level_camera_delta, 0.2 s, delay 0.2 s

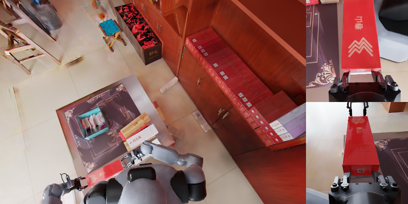R -277 1447 104, -72 61 -34, -42 1 91, 53. L -545 1441 -28, 36 92 17, 44 -1 -90, 53. Camera 1581, -2 91 41, 100 2 0

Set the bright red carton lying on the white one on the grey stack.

R487507490499499504499 L510518506502502498499
